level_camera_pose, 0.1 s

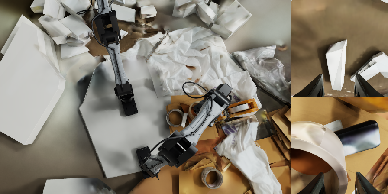R 276 968 133, 7 99 -16, 61 -16 -78, 36. L -209 1055 675, 4 98 -20, 98 0 17, 37. Camera 1113, 0 97 23, 100 0 0
R569742283507599484561484422036 L448764419504598480598500517037

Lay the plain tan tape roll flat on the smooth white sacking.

R571744284509599487560484422035 L461748409505598481600495504037
